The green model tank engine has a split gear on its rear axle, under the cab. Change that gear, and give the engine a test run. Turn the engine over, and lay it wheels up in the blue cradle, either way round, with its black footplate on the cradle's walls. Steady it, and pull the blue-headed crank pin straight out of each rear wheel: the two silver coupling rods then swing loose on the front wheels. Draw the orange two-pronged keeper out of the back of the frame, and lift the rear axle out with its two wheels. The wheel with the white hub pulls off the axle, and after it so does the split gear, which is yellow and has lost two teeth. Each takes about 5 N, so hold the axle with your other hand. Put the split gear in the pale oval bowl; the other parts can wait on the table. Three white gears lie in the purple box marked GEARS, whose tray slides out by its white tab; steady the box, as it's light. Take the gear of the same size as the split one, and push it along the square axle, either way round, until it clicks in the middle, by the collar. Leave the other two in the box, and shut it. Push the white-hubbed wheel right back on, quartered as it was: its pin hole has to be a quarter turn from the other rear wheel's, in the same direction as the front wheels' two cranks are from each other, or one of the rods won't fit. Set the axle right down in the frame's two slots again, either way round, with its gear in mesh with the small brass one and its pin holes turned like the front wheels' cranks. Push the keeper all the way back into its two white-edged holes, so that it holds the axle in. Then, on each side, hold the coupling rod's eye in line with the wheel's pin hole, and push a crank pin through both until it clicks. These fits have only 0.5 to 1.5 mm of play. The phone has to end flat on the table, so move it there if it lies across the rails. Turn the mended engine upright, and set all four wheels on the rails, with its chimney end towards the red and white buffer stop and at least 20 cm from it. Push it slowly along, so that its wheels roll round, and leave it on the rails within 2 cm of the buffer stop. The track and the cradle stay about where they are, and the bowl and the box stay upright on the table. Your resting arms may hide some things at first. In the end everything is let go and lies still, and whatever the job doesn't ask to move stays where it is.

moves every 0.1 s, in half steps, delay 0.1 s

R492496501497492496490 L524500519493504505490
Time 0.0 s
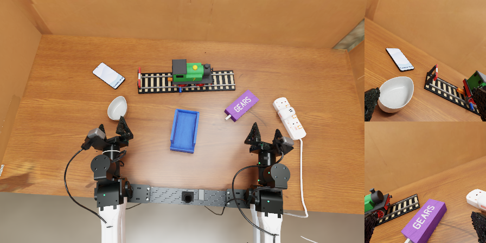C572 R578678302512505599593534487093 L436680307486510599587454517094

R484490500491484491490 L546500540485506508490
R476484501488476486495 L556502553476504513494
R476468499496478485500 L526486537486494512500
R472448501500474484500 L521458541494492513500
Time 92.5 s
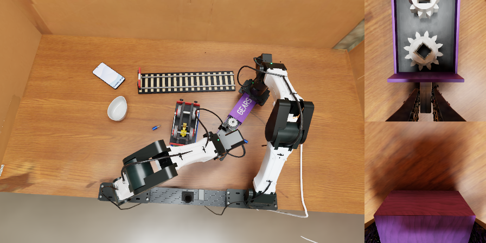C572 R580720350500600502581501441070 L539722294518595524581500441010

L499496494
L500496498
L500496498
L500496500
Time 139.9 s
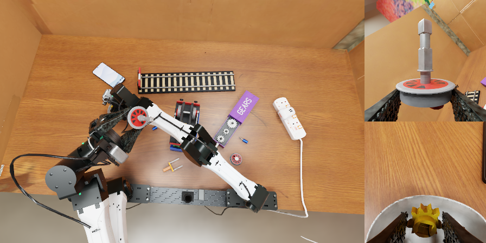C572 R425714333432569525535501593033 L475618290578484560552570451047

R504512500
R504506500
R504502500
hold
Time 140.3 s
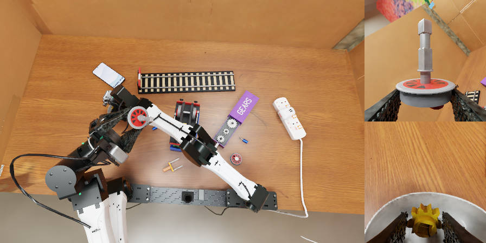C572 R425716333433570525536501593033 L475618290578484560552570451047

hold
hold
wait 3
R500496500
R498494500
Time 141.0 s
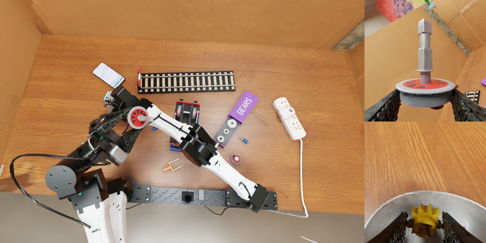C572 R425717333433570524536502593033 L475618290578484560552570451047

R498494502
R498494502
R498494502502500502514
R498494502502500502513
R500494502502500500509
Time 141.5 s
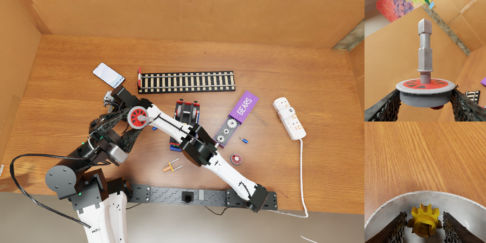C572 R425717333433570524536502593039 L475618290578484560552570451047

R500494500
R500494500
R500494500
R500496502
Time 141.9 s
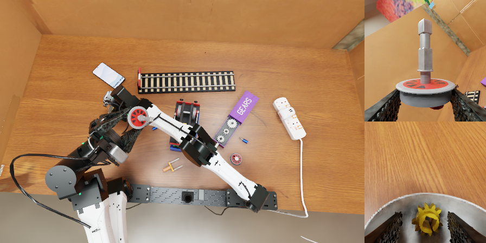C572 R425717333433570524536502593044 L475618290578484560552570451047

R500496500
R500494500
R500496502
R510482501
R518468500
R523448497
R521426494503498504500
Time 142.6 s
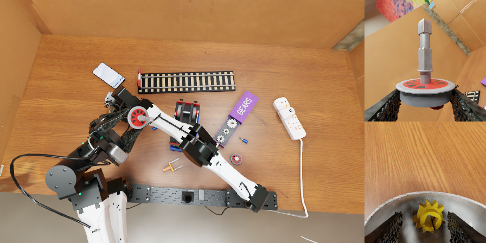C572 R427717331435572523536502593044 L475618290578484560552570451047

R523404497505498507500
R526390499505498507500
R524402503505500507500
R537412511503502504500
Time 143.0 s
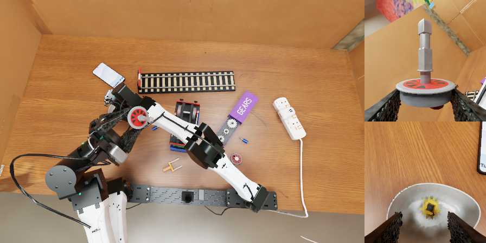C572 R431706330434571524536502593044 L475618290578484560552570451047

R551424514502504502500
R556432517502506502500
R565438528502508504500
R572446535502512504500
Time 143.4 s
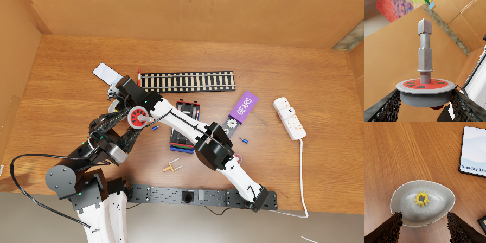C572 R438696331435571526539501592044 L475618290578484560552570451047

R578456542502514504500
R558464535502510504500
R556464533503510504500
R560464533503510504500
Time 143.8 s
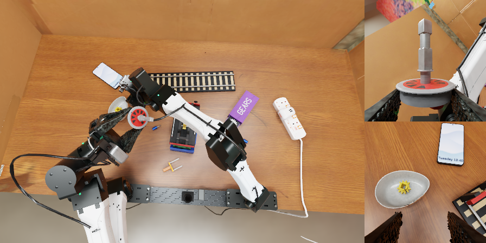C572 R450691337437571531546501589044 L475618290578484560552570451047

R572460539503512504500
R560460535505510505500
R560458535505510507500
R562462534503510504500
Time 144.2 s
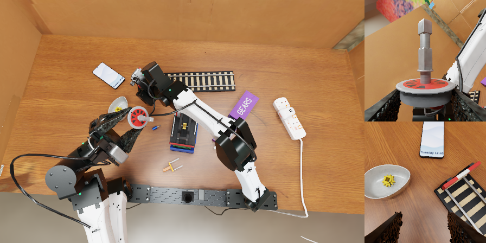C572 R460688342440571535552501585044 L475618290578484560552570451047

R572462539503510504500
R559466531503508504500
R561466530503508504500
R561468528502508504500
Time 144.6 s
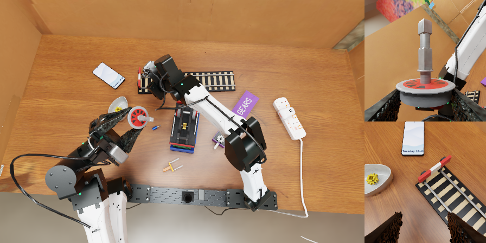C572 R471685348442571541558501581044 L475618290578484560552570451047

R573466533502510504500
R559468527502506504500
R560470521500508502500 L505526511494504499490
R562474518498510502500 L508552519488510501490
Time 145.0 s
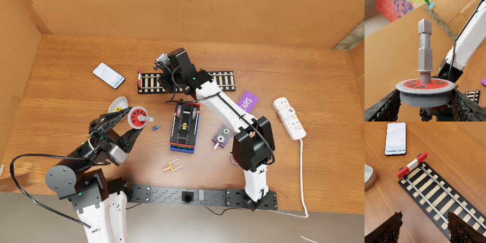C572 R482682354446571546565500576044 L475618290578484560552570451047

R574474521498514504500 L511578529482514500490
R564474518498512504500 L511570526482514498490
R560482503494516503500 L513572522482516498490
R556492487488520503500 L515576522482518498490
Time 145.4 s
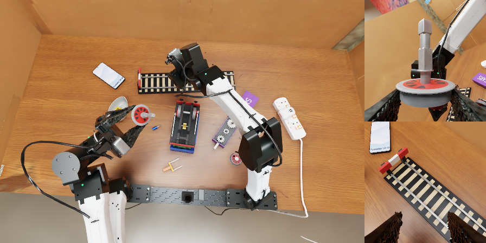C572 R493680358450572549570501571044 L475627295580488559551565444047

R561496479486526502500 L517592526476520497490
R550492490490522503500 L516572518480516498490
R548496488490524503500 L516568514480518498490
R549504480486528502500 L519570512484520498490
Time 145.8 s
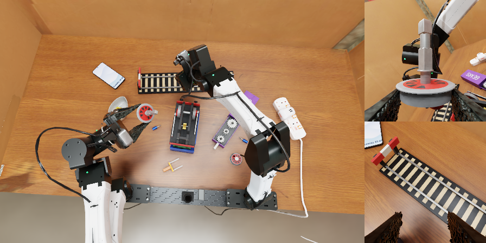C572 R500680355455575548577505564044 L476638300583492554548558435047

R556510470482532502500 L520590521476522497490
R542500483488524503500 L517572510478518497490
R546500483488526501500 L524566505478520499490
R551504476486530500500 L530570504482522500490
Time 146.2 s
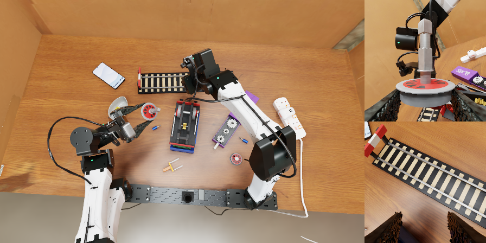C572 R506682351461580546584510553044 L477649306587496550545550426047

R556508472484532500500 L534574504484524502490
R562508469482536500500 L544584501475526503490
R571512464480540500500 L555578495477530507490
R558510473484534500500 L548552490489524507490
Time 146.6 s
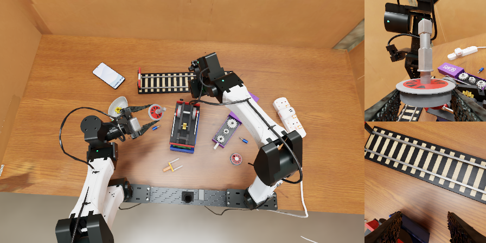C572 R514685345470585543591513539044 L481662309591502540537537415047

R558510473484536500500 L550536488497524510490
R563514465480540500500 L558528485495528509490
R552512472484534500500 L548516490501522508490
R554510470486536500500 L549512492503522508490
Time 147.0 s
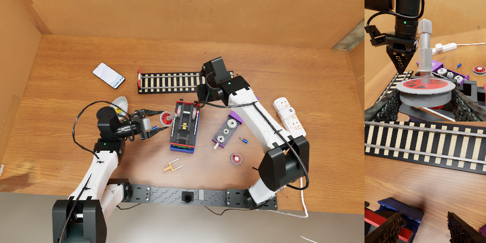C572 R523688339478590537597514522044 L489672306596510527524526406047

R559514461482540500500 L558518491497524510490
R550512468484532500500 L547514492499520508490
R550514468484536500500 L527498497508512503490
R553520458482538500500 L514486500512508499490
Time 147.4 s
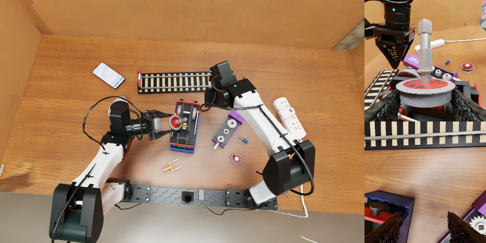C572 R531690334485594531599515504044 L496677305597516517514520403047

R547516463484532498500 L512484497510508499490
R541518461484534498500 L511484495508506499490
R540524450482536498500 L511482495508506499490
R536522454484532498500 L508486497504506498490
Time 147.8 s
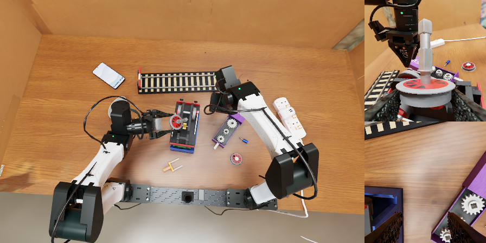C572 R537694326491597523598513487044 L497677305597516517513523403047

R526524449484532498500 L504488497
R519528440484534498500 L502494496
R516530431482532498500 L503498494
R511532429482534498500 L501498494
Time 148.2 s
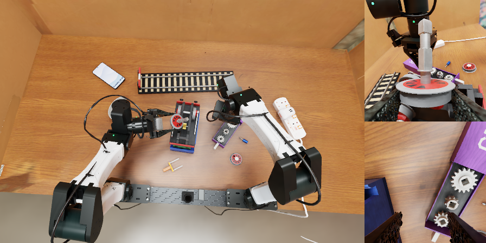C572 R542699317495599514595509471044 L497675306598515516512525404047

R504530434484530498500 L500498496
R501528440486528498500
R502522450488524499500
R500514466492518499500
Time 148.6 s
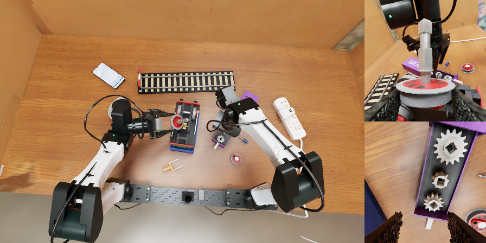C572 R543704307498600505590504457044 L498675305598515515511524404047

R497516477494514501500
R496520481496510502500
R496522481496508502500
R493520487498506502500
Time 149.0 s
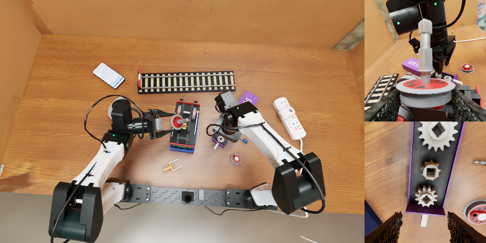C572 R544707303499600502587501451044 L498675305598515514511524404047

R493516491498506502500
R493518489
R493518489
R493518489498504502500
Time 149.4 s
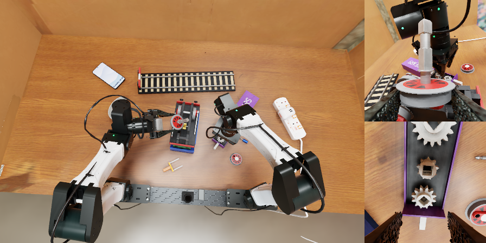C572 R544709302500600501586501449044 L498675305598515514511524404047

R495512493
R494506497
R494504497
R494504499
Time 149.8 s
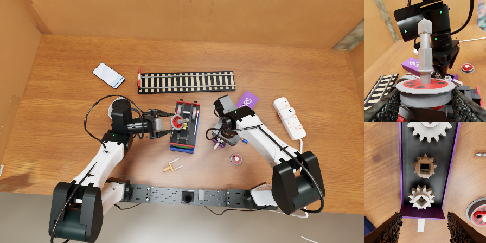C572 R544711301500600501585501448044 L498675305598515514511524404047

R494504497
R494504497
R494504497
R494504497
R496502498
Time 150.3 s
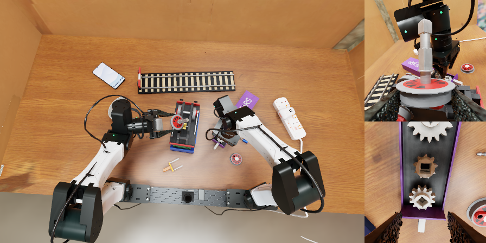C572 R544711301500600501585501447044 L498675305598515514511524404047

hold
hold
hold
hold
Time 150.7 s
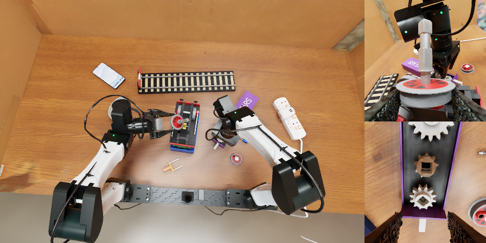C572 R544711301499600501585501447044 L498675305598515514511524404047

R500510502
R501516506
R503524504498498500500
R504530502
R504532498
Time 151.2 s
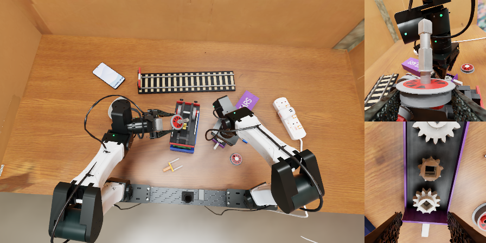C572 R543713302498600502585502447044 L498675305598515514511524404047

R504528498
R504524497
R504524498
R504524498
